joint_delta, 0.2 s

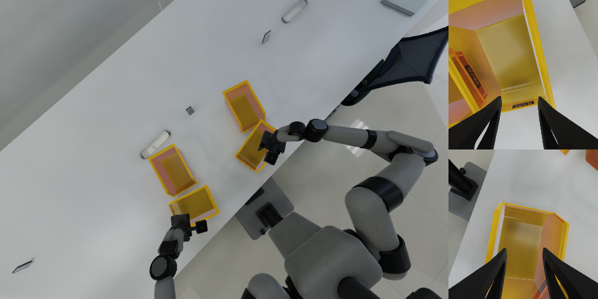R joints -11 77 -21 -140 -1 5 -71, 340 -120 198, -11 45 -88, 87 48 14, 44. L joints -25 107 -44 -128 -12 -15 -50, 289 339 177, -1 -13 -99, -89 46 -5, 44. Camera 378 74 965, 9 -7 -99, -58 -81 0

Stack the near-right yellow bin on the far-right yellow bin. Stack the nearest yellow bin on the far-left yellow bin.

R521657512531638441567501 L485539449470577566522501
